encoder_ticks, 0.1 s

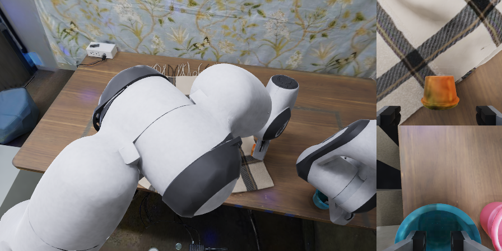R joints -4 13 -14 -158 20 170 -78, 348 -393 57, 0 1 -100, 100 -8 0, 24. L joints -53 38 13 -103 -16 140 -59, 493 -185 96, -2 -5 -100, 96 -29 0, 76. Camera -6 -2 807, 60 10 -80, 17 -99 0
1998,2195,1893,248,2279,3984,1166,24,1445,2477,2191,879,1866,3640,1382,76

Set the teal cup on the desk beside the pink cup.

1979,2231,1914,266,2298,4001,1149,55,1425,2482,2216,893,1894,3613,1347,78
